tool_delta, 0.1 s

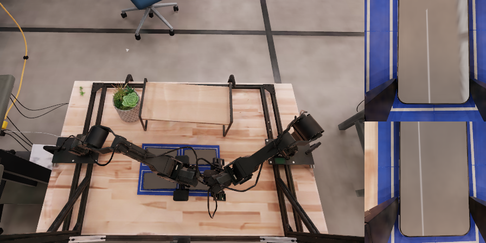R 134 1005 167, -41 91 1, 4 1 100, 70. L 29 1005 170, 36 93 -2, -3 -1 -100, 71. Camera 1028, 1 91 42, 100 -1 0

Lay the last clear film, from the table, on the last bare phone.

R500500500500499500510 L500500500500501500509
